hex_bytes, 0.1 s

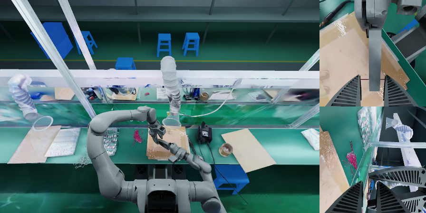R 0 1078 513, -81 17 56, -14 -99 9, 29. L 1 1067 517, 21 97 -14, -57 0 -82, 50. Camera 1214, 0 77 64, 100 0 0

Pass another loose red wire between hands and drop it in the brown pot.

800800800800800800BF8800800800800800800A22
